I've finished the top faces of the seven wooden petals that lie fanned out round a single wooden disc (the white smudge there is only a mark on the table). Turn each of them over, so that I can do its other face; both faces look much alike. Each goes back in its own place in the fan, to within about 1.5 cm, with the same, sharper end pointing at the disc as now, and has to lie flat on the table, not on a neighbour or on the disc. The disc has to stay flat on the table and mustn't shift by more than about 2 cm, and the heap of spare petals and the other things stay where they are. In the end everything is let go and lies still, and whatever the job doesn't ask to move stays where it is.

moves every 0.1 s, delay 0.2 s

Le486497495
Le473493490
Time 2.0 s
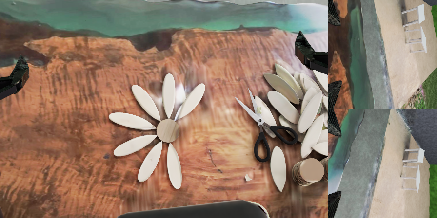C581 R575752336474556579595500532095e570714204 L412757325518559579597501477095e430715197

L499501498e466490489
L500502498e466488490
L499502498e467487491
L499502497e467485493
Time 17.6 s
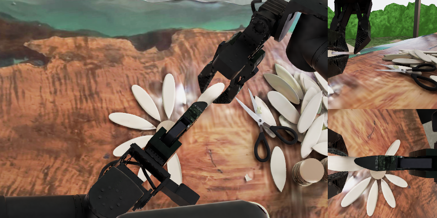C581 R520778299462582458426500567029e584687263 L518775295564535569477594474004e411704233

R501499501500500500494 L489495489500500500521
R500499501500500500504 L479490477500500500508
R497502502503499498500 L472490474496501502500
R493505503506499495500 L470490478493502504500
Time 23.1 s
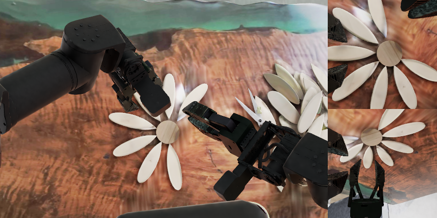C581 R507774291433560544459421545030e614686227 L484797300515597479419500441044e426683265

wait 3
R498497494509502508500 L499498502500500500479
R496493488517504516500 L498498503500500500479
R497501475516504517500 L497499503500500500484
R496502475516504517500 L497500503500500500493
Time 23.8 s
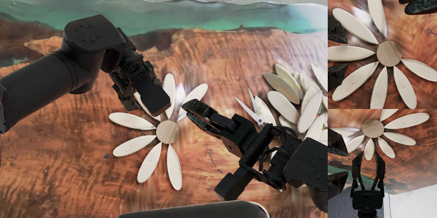C581 R507770292429548552468413536030e613687225 L485796300515597479419500441034e426683265

R496505485508503510500 L499487502498497499493
R496509493 L502475500496495498493
R495503505 L510459500491490494490
R495504508 L516450498487485492490
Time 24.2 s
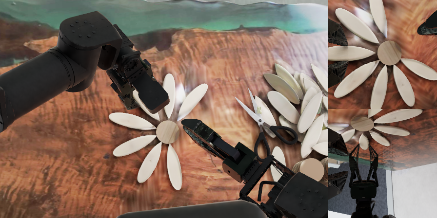C581 R505771285425525562486403521030e609694219 L484793300516596477421499439030e424682265

R481508519 L514464500489486493490
R468511528501500500500 L512480499492490494504
R469505526 L506493498495495497500
R479502518 L501499500498498499490
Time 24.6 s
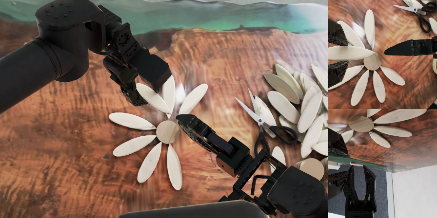C581 R501774289426525562485404522030e605697220 L489778299530589466432495427030e419679265

R491502508
R496500503 L502500499
L502500499500500500504
L502500499
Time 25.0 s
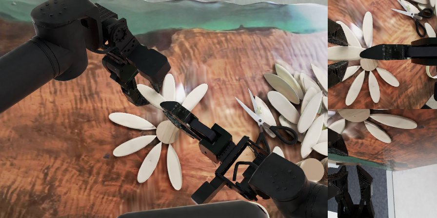C581 R494775295426524562486403521030e599701224 L489777299532588464435493425030e418679265

L502500500500500500490
hold
hold
L501500500500500500504
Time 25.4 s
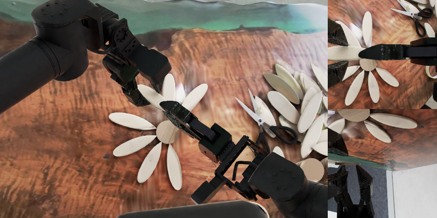C581 R494775296426524562486403521030e598701224 L490777298532588464435493425030e418679265

hold
R500501499500500500470 L501500500500500499490
R500502499500500500470
R499501499500500500479
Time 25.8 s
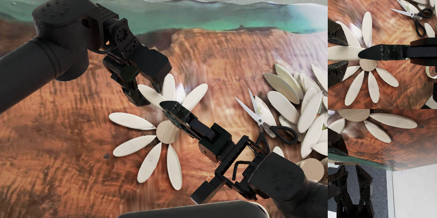C581 R494775296426524562486403521026e598701224 L490777298532588464435493425030e419679265

R499501498 L501500500500500500504
R500501498485505512500 L501500500500500500531
R500501499470509524500 L501500500500500500531
R501500500462512531500 L501500500500500500524
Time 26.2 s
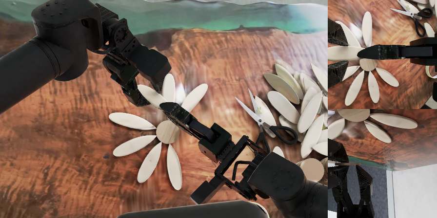C581 R494775296426524562490404525004e598702224 L490777298532588464435493425032e419679265

R502500503458514533497 L501500500500500500510
R502501501456514534497
R502501501456515534497 L500501500
R502503500456515534497
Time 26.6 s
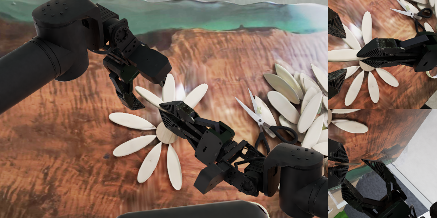C581 R493775295425524562538439570004e597703222 L490777298532588464435493425059e419679265

R501503498456514535497 L500501500
R501503497456514534497 L501501499
R500501497456514534497 L501502499
R498498496456514535497 L500502499
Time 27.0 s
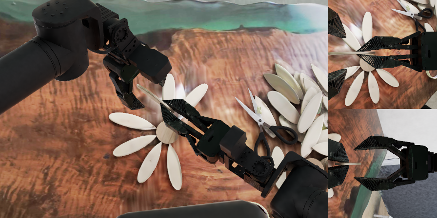C581 R494776296425524562566519572004e593706217 L490777298532588464435493425060e419680265

R498498497456514535497
R499498498457514535497
R499497499458513534497 L500502499
R499497499468510526497 L500502499
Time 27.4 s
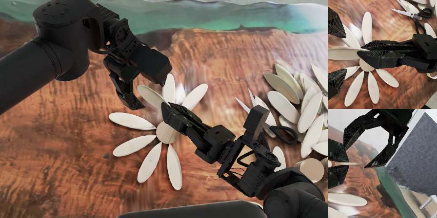C581 R494776295426524562547585524004e593706211 L490777298532588464435493425060e419680265

R500497501478507518497
R500499500489504509497
R501500500497501502497
hold
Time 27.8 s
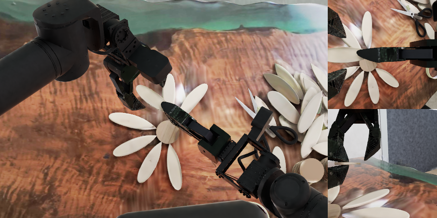C581 R493775295425523562515597481004e592706209 L490778298532588464435493425060e419680265

hold
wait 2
L500501499500500500462
L499501499500500500462
L499500499500500500471
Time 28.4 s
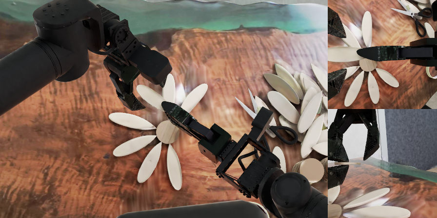C581 R494775295425524562514597480004e592706209 L490778298532588464435493425056e419680265

L499499500500500500488
R499499499501500500526 L499499500500500500493
R500499499501500500526 L499499500500500500493
R512496490500500500521 L499499500500500500493
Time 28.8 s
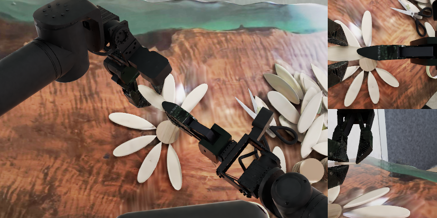C581 R494776295425524562514597480006e593706209 L490778298532588464435493425030e419680265

R524493481500500500509
R526494474500498498500 L495505502504504502490
R520495471500495498500 L491510504508508504490
R501495470501489497500 L488527505512513506490
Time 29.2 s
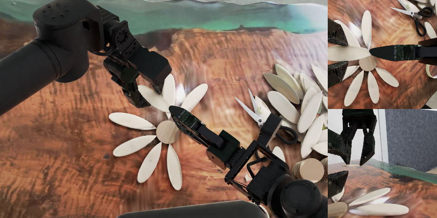C581 R499773290425523562514597480028e597703206 L490779298531588465434494425030e419680265

R486497470501484496500 L487542506515516508490
R482496479501486497500 L491540501510511507490
R487497489502491498500 L496530498505507504490
R493498495501495499500 L497516500502503502514
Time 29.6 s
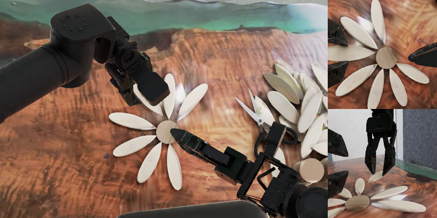C581 R497771278417526549521596483028e604699206 L485790301518596477422500438030e422681265

R497499498 L499506499500501500511
L500501500500500500508
hold
hold
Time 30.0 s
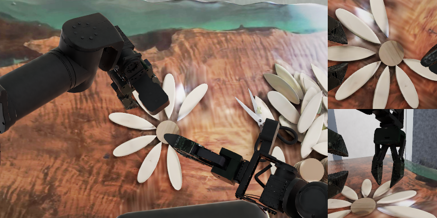C581 R495771276414527544523596486028e604698208 L484796301515597479419500441038e425683265

hold
hold
L501494499
L501487499
R498501500 L495485495498490496500
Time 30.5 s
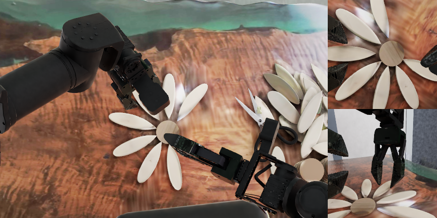C581 R495771276414527544523596486028e604698208 L484796300515597479419500441039e424683265

R495501500501499500500 L491486490496479492500
R493501500501498500500 L486492483494474491500
R493501500500498499500 L489494479494474490500
R494501500500498499500 L489499479494474490500
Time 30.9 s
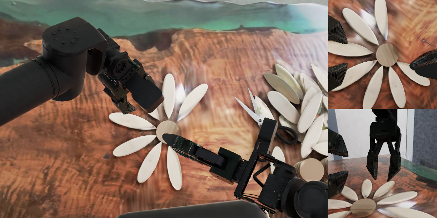C581 R494771276414527543523596487028e604699208 L482791298525594479432502427039e414682261

R492499499501497500500 L488503479494474491500
R493500500 L489505483495479493500
R496501500 L492504486496485494500
R498502499 L496502494498492497500
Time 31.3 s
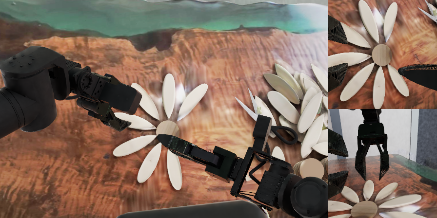C581 R491771276413527540524596488028e603700210 L477791290544588484463502407039e400683250

L497501498
hold
hold
hold
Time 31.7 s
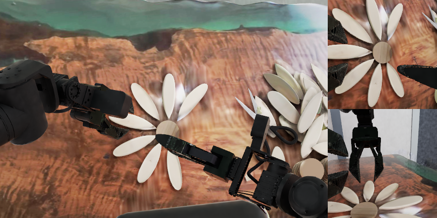C581 R490771276412527540524596488028e602700210 L476792287549586486472500404039e396684245

hold
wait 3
R498500500500499499500 L500507502
R496500500 L500513503
R494498500500498500500 L500514501
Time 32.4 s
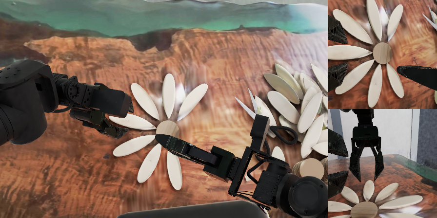C581 R490771276412528540525596488028e602700210 L476792288549586487473501404039e397684245

R494498499 L500512499
R495499501500498500500 L500507499499501500483
R495501500 L501502499499501500483
R495500501501498499500 L498501500500500500487
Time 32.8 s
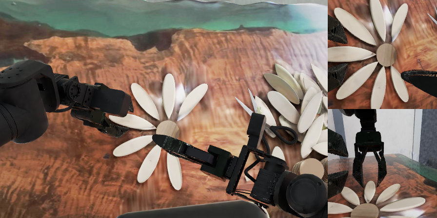C581 R488771275412528538525596488028e601701211 L476796289549586487473501404038e399686246

R495500499 L496501499500500500493
R495500502 L494490497499501497493
R493500502 L493478496498502495493
R490502504 L486463494496505489490
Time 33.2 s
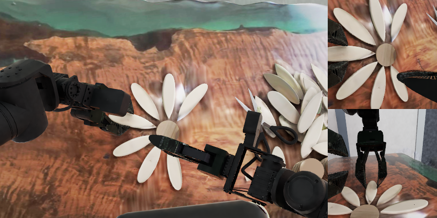C581 R487772275411529536527596489028e600701212 L475795288550585486472500404030e398686246

R487502505 L481453492495507483490
R471507511 L474469495496504485490
R457511516 L477485496497503489490
R462506514 L488497495498502494490
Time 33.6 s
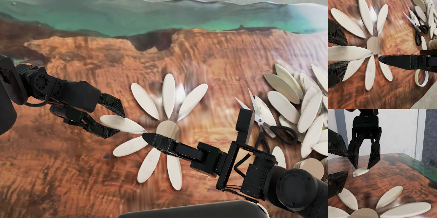C581 R482773277411529536527596489028e596704213 L470780285564573476465500406030e393682243

R475502510 L496501499
R490503505 L502500499
R496500502
hold
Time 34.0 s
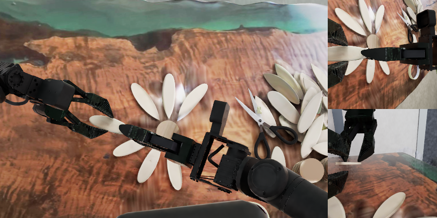C581 R470776282411529536527596489028e586709217 L466778284568568473463500407030e392682242

hold
hold
hold
hold
hold
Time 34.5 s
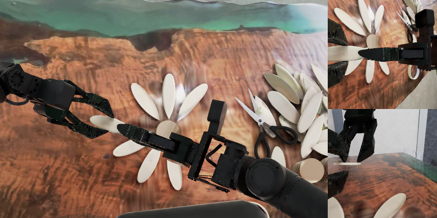C581 R470776282411529536527596490028e586709218 L466778284569568473463500407030e392683242

R501500501500499500471
R502500502500499500471
R502501503500500500480
hold
R500500501518495494500 L499501499500500501531
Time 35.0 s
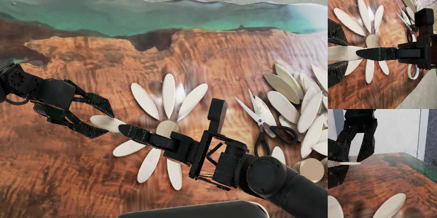C581 R470776282411529535527596490004e586709218 L466778284569568473463500407030e392683242

R500500501536489487500 L500501499500500501531
R500498500546485484497 L500501500500500500524
R499498499550483482497 L499501501500500500509
R499499498551483482497
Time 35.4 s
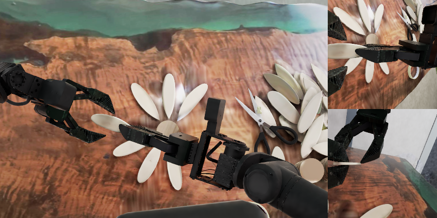C581 R470777283411529536539588527004e586709219 L466778283568568473463500407054e392683242

R500501498551484482497
R501503498551484481497 L501501500
R500502498551483481497
R501501500552483481497
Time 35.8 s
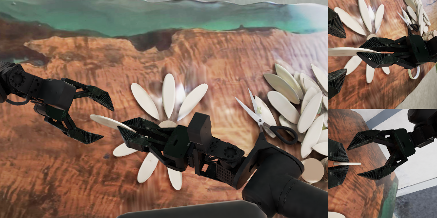C581 R470776283411528536544529585004e587708223 L466778284568568473463500407059e393683242

R501501501552483481497
R501500501552483481497 L500501499
R500499502551483481497 L500502499
R499497501551483482497
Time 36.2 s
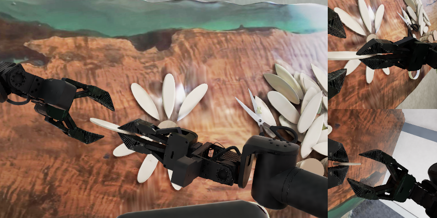C581 R470777282411529536517448584004e588706229 L466778284568568473463500407059e393683242

R499497500550484482497
R499498498538488487497 L501501501
R499498497526491491497
R500500498512495495497
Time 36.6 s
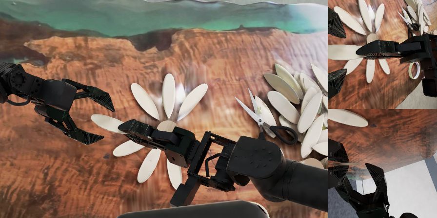C581 R470777283411529536481406528004e590704233 L466779283568568473463500407059e393683242

R500500498503498499497
hold
hold
hold
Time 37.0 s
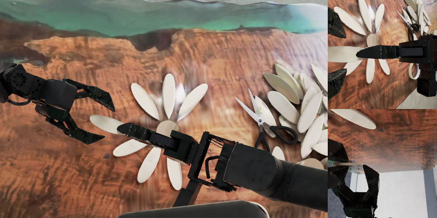C581 R470776283411528535474404510004e590703234 L466779284568568473463500407059e393683242

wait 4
L499500499500500500463
L499500498500500500463
L499500498500500500471
L499500499500500500488
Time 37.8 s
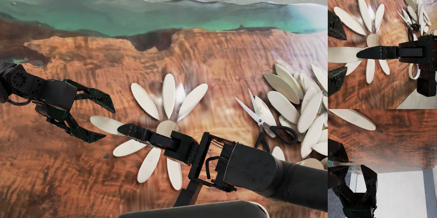C581 R470776283411528535474404510004e590703234 L466779283568568473463500407043e393683242

R499499500500500500526 L500499500500500500493
R499499500500500500526 L500499500500500500493
R514494494500500500521 L500499500500500500493
R528490489500500500509
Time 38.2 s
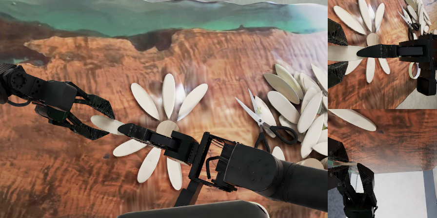C581 R470777283411528535473404510014e591703234 L466779283568568473463500407030e393683242

R534493489499499499500 L502501502501499502490
R531494491499498500500 L504503504501498505490
R535491489500492501500 L511510507503497509490
R542491486501486501500 L516516510505496512490
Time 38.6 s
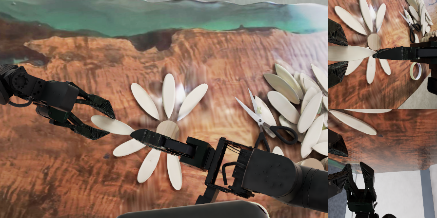C581 R479773278410528533474404510028e599698233 L467780283567570474464499407030e393683242

R547491489502481500500 L519525508504496513490
R547492489502479500500 L520533508504496513490
R536495497502485500500 L515527504503498509490
R523498501501491499500 L509518500501500505490
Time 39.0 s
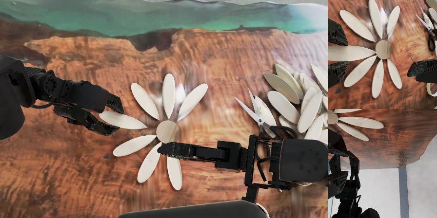C581 R494769269404525511475403504028e608689236 L471790288554582483471500404030e394683244

R510499500500495500500 L502510500500500502514
R504500503 L501504500500499501511
R501501502 L500501500500499500508
hold
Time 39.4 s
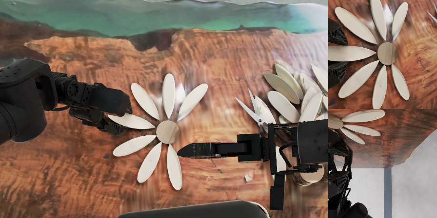C581 R502767268403525499475403500028e610685240 L475796289549586486472500404035e399686246

hold
hold
hold
L500494500
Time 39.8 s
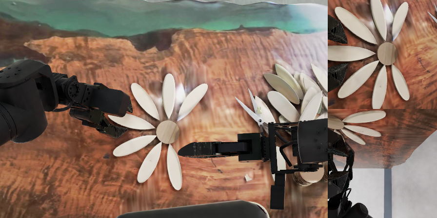C581 R502768268403525499475403500028e609685240 L475796288549586486472500404039e398686245

L500487500
R501499500501499500500 L502485492500490498500
R502499499501498500500 L504486486501480496500
R503499499500497500500 L505492474500476495500
R504500499500496500500 L507494472499475494500
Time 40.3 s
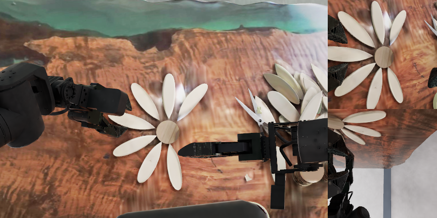C581 R502767268403525498475403499028e609685240 L475792288552585493483501401039e394684242

R503499500500496501500 L506499471499475493500
R502499500500496501500 L505503471500475494500
R502500501 L504506474499480496500
R502500501500498500500 L505505479498486496500
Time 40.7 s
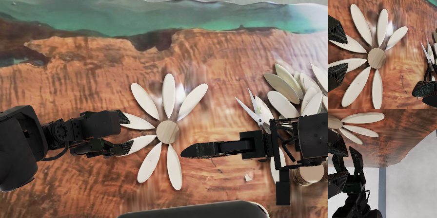C581 R504767267403524492476403498028e609685242 L476790280558580515522503402039e386684229

L503502490499493498500
L502501494
hold
hold
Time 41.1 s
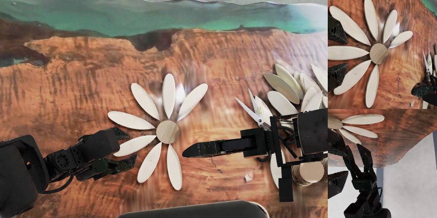C581 R504767267403524490476403498028e608685243 L477792273557578524538500408039e385685222

hold
R500499499 L500506501
R501499499500498500500 L500512502500501500500
R502499499501497501500 L500513500
R502499501501498501500 L500511498
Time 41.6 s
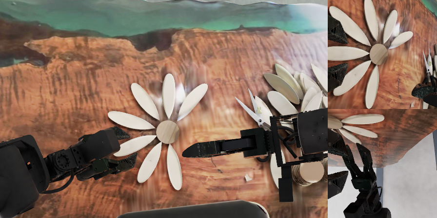C581 R505767267403524489476403498028e608685243 L477793274557578524538500408039e385686222

R502500500500498500500 L501506498500501499483
R502500499500497500500 L501502499500501499483
R502499500 L499500499500500500486
R502499500500498500500 L498501497500500500494
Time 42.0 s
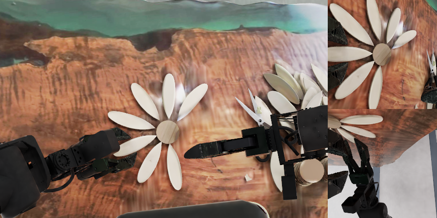C581 R505767266404523486477403496028e607685244 L477796274558578524538500407033e386687222

R500500499 L499491496500501499494
R498501501 L501482495500503498494
R494502499 L506467492502506495504
R492503499 L509457490503507492500
